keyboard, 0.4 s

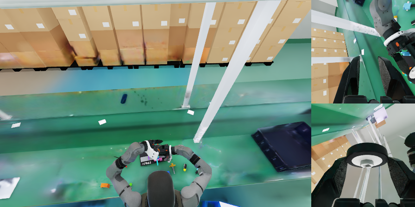R -6 891 346, -98 19 5, -14 -49 -86, 58. L 26 745 328, 81 45 37, -26 85 -46, 27. Camera 1129, -1 75 66, 100 1 0

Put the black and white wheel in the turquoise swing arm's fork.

R> x41 L> a10 f24 i6 e6 j13 x1
